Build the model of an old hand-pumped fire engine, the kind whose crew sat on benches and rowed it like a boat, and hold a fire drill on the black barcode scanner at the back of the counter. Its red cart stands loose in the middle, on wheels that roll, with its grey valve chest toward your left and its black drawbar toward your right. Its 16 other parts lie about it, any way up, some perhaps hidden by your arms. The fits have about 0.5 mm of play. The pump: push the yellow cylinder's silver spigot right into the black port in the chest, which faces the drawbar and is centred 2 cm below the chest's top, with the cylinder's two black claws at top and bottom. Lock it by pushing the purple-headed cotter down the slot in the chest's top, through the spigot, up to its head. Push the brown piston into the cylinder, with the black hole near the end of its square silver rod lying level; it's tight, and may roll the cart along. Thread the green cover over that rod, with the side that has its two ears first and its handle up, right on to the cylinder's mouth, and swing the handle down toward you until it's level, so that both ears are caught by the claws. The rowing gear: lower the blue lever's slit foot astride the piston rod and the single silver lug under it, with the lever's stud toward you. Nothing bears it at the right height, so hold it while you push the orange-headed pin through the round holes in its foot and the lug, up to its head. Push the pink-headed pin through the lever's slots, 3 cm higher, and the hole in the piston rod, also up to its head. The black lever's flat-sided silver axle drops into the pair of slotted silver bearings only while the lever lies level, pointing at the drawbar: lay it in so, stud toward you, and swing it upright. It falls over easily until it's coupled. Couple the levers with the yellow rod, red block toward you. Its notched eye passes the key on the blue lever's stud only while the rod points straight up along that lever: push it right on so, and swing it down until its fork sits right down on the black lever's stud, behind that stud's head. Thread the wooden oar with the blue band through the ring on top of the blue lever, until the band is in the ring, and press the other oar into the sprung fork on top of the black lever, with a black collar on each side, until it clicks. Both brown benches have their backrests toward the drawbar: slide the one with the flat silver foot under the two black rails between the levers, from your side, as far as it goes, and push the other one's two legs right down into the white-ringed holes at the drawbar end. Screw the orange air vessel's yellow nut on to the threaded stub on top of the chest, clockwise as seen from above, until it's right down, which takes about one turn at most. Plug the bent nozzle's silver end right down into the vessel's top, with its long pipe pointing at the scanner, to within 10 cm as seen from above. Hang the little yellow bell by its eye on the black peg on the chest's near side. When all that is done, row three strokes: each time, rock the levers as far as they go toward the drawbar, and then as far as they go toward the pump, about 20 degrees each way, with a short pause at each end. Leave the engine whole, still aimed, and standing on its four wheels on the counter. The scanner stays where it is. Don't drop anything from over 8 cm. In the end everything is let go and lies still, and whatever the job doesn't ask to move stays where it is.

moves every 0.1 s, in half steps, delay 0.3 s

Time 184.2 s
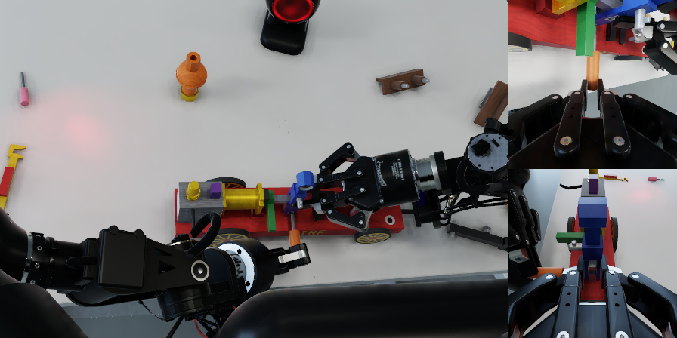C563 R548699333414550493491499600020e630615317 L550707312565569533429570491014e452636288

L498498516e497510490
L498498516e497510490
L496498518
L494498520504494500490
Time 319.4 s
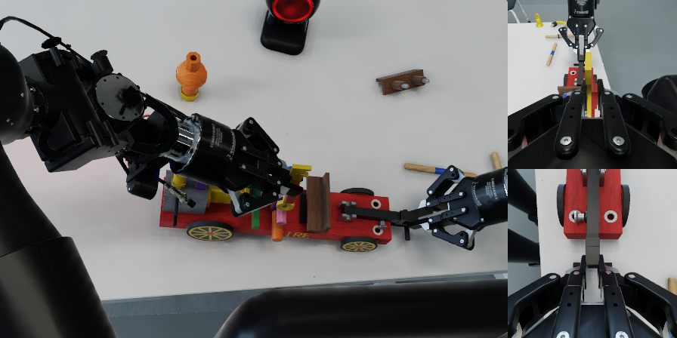C563 R598711331444583500501500600014e654606302 L542674326590544495504504600014e460595303

L506492503501502510490
L504494502
L504496500
hold
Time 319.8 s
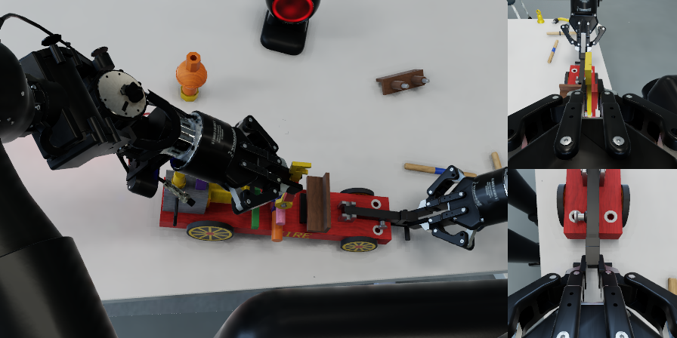C563 R598711331444583500501500600014e654606302 L542674327588548495502506600014e460594303

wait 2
L502500498502500498490
L502502496504500496490
L503506494506500499490
L503506494506498499490
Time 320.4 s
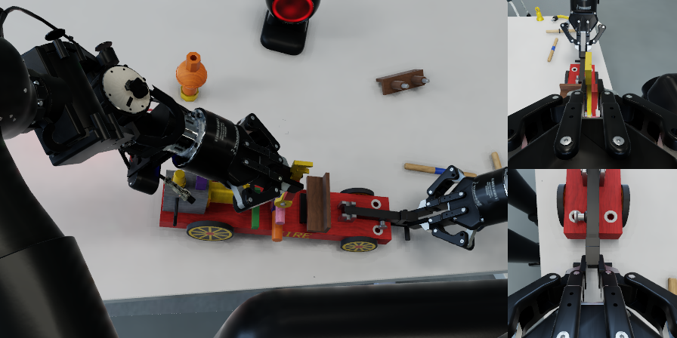C563 R598711331444583500501500600014e654606302 L543674327587549495503506600014e460593303

L501504488
L498502484
L498502482
L498502484
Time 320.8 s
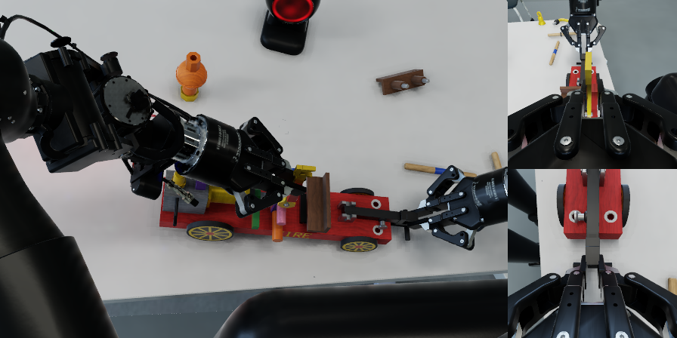C563 R598711331444583500501500600014e654606302 L543674326588548497503501600014e460593303

L499500492
hold
hold
hold
